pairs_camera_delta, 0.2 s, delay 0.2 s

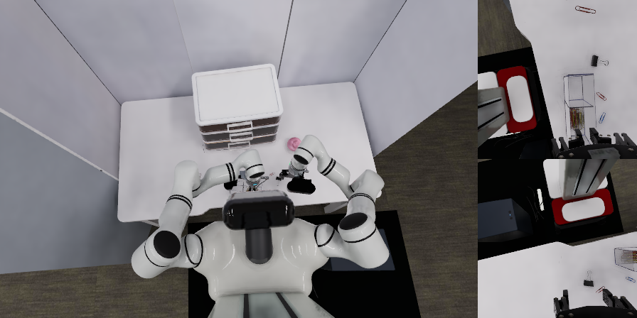R 215 77 1217, 2 31 95, -99 -10 5, 58. L 57 117 1251, 3 30 95, 8 -95 29, 18. Camera 1324, -1 -31 -95

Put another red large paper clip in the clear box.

R: position x=+0 y=+0 z=+0 grip=+1 | L: position x=-86 y=-19 z=+2 rotation rx=-0.7 ry=-6.0 rz=-17.7 grip=+2
